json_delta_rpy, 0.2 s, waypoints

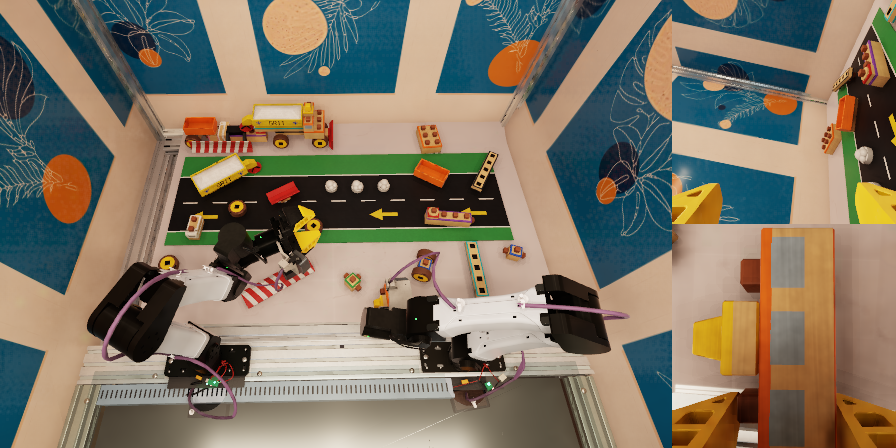R 93 -145 32, 43 5 -90, 6 -100 -3, 42. L 259 48 201, 38 -92 6, -16 -13 -98, 65. Camera -166 -1 943, 50 -1 -87, -1 -100 0

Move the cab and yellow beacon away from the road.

{"right": {"position": {"x": 17.7, "y": -7.0, "z": 3.4}, "rotation": {"roll": 0.1, "pitch": -5.8, "yaw": -3.2}, "grip": 0.00}, "left": {"position": {"x": -1.2, "y": 2.2, "z": -3.9}, "rotation": {"roll": 1.2, "pitch": -0.3, "yaw": -1.0}, "grip": 0.71}}
